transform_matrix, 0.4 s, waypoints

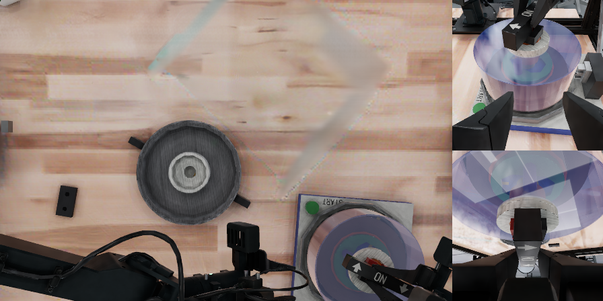R -173 -211 169, 31 66 -69, -91 42 -1, 18. L -184 -83 165, 1 -87 -50, -100 -1 0, 38. Camera 4 6 856, 0 0 -100, 1 -100 0
right matrix: -0.285 -0.908 0.307 -0.173 -0.629 0.418 0.655 -0.211 -0.724 -0.006 -0.690 0.169; gripper: 0.018
left matrix: 0.000 -1.000 0.010 -0.184 -0.498 -0.009 -0.867 -0.083 0.867 -0.005 -0.498 0.165; gripper: 0.038

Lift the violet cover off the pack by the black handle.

right matrix: -0.288 -0.908 0.305 -0.172 -0.624 0.419 0.659 -0.212 -0.726 0.000 -0.687 0.243; gripper: 0.000
left matrix: 0.204 -0.962 0.180 -0.132 -0.631 -0.270 -0.727 0.057 0.748 0.035 -0.663 0.189; gripper: 0.039
